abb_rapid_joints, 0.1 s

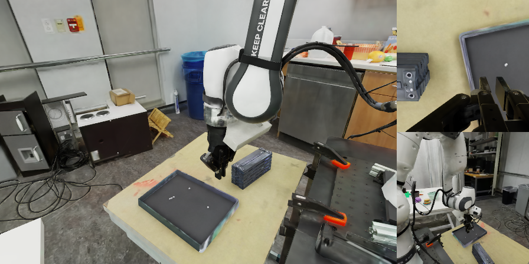R joints 5 26 3 -147 -5 173 26, 423 76 5, 0 1 -100, 22 98 1, 15. Camera 180 489 398, 54 -70 -47, -81 -59 -4
MoveAbsJ [5.5,26.2,3.1,-146.9,-5.2,173.2,26.4], vmax, fine, tool0;
g_MoveTo 15.3;

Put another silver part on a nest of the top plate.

MoveAbsJ [13.8,38.3,0.3,-138.1,-3.9,176.5,32.9], vmax, fine, tool0;
g_MoveTo 15.7;
